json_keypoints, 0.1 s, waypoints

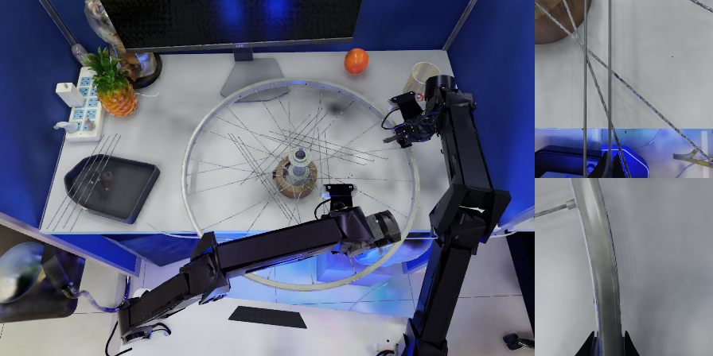R 530 -303 53, 25 13 -96, 45 -89 -1, 13. L 266 -124 77, 44 6 -90, 11 -99 -1, 1. Camera 12 -14 886, 40 7 -91, 11 -99 -2
{"right": {"points": [500.3, -318.7, 168.6, 523.1, -288.2, 53.6, 537.6, -317.4, 53.4]}, "left": {"points": [213.0, -131.5, 184.4, 267.2, -134.6, 76.8, 264.9, -113.8, 77.1]}}

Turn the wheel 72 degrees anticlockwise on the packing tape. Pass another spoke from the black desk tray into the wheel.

{"right": {"points": [499.0, -318.6, 168.5, 525.1, -293.4, 53.6, 534.1, -311.3, 53.5]}, "left": {"points": [212.6, -131.6, 184.1, 266.8, -134.0, 76.6, 264.5, -114.2, 76.9]}}
